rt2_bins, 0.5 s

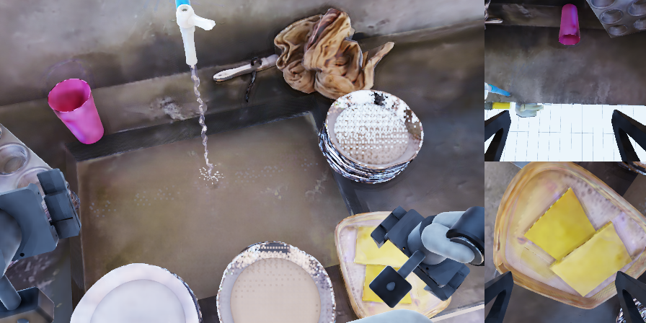R 158 -238 224, 1 2 -100, 88 48 1, 89. L 275 258 495, 79 0 -62, -3 100 -3, 89. Camera 22 70 906, 49 -12 -86, -24 -97 0

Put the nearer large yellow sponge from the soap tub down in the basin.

0 127 131 121 127 128 196 2 128 128 128 128 128 128 0
